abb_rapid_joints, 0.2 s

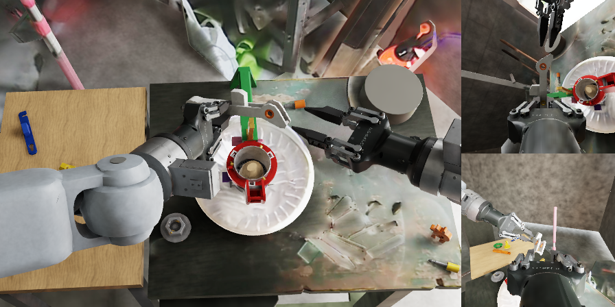R joints -42 44 -5 108 44 -25 -29, 506 -16 233, 44 85 -28, 89 -46 -1, 36. L joints -14 -27 75 -124 -26 41 -6, 538 100 197, 76 -37 -54, -61 -13 -78, 16. Camera 92 60 959, 43 4 -90, 8 -100 0
T_ROB_R: MoveAbsJ [-42.2,43.5,-4.6,108.1,43.6,-24.6,-29.3], vmax, fine, tool0;
T_ROB_R: g_MoveTo 36.0;
T_ROB_L: MoveAbsJ [-14.2,-27.0,74.7,-123.9,-26.0,41.0,-5.5], vmax, fine, tool0;
T_ROB_L: g_MoveTo 16.0;

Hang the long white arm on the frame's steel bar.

T_ROB_R: MoveAbsJ [-44.5,44.2,-3.0,105.5,51.2,-24.4,-30.0], vmax, fine, tool0;
T_ROB_R: g_MoveTo 36.4;
T_ROB_L: MoveAbsJ [-14.1,-27.3,74.5,-123.7,-26.1,41.2,-5.8], vmax, fine, tool0;
T_ROB_L: g_MoveTo 0.0;
